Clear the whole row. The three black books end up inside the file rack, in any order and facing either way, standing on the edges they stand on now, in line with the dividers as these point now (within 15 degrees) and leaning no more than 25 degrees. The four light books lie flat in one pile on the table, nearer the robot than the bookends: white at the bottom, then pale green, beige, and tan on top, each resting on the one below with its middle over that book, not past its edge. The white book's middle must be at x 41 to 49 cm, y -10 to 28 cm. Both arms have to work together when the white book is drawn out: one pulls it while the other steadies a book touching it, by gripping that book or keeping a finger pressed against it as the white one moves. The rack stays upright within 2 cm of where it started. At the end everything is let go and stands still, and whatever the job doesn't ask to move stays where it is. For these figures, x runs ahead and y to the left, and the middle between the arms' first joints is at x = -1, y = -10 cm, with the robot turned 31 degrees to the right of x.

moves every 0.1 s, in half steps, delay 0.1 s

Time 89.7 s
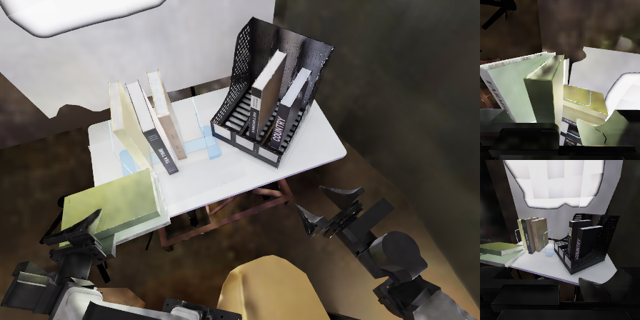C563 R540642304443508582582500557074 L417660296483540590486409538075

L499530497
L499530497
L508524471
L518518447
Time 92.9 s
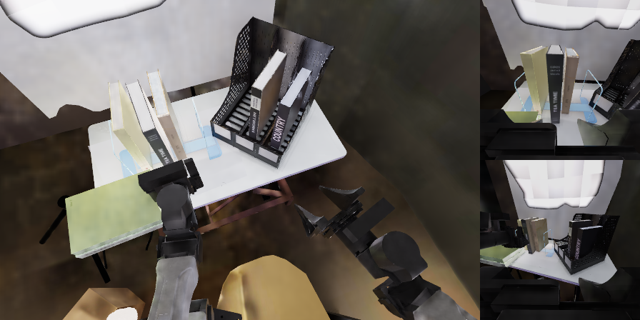C563 R540642304443508582582500557074 L456653327465523591593497537075

L483478504504492506500
L488486502502494505500
L496496500
L497496501
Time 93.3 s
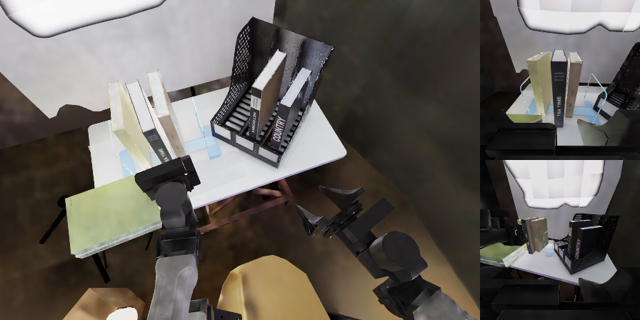C563 R540642304443508582582500557074 L454650327461521590592499540075

L499496502
hold
hold
hold
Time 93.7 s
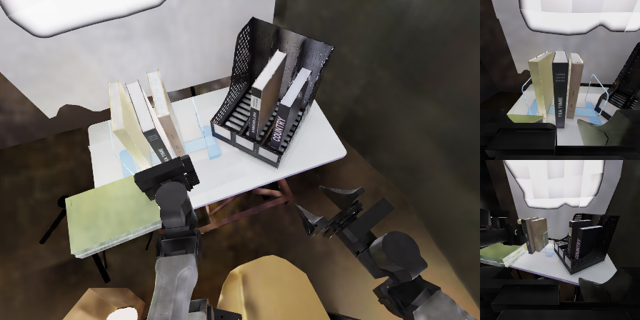C563 R540642304443508582582500557074 L454650327460520589591500541075

hold
L494506526
L484512548
L479516556
L478516552
L482508549
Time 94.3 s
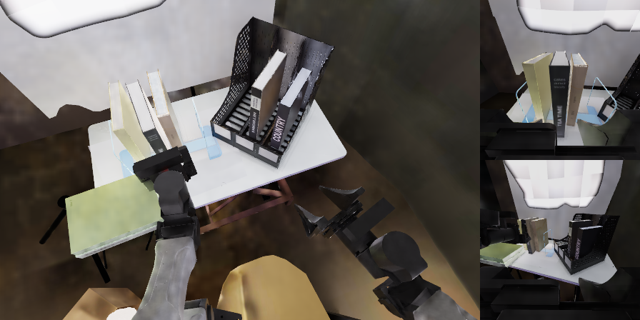C563 R540642304443508582582500557074 L450651336459520589591500542075

L484502543
L489502530
L490502524
L491504522
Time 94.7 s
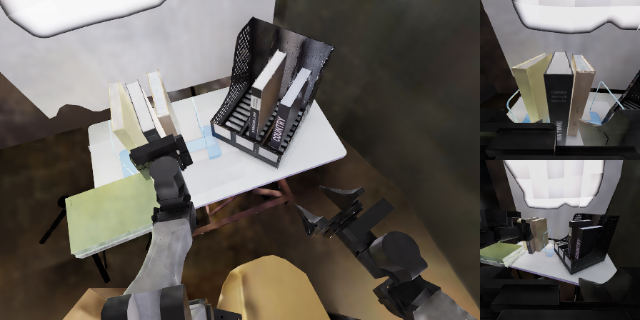C563 R540642304443508582582500557074 L448651341459520589591499542075

L490504519
L493506512
L498506506
L499506502
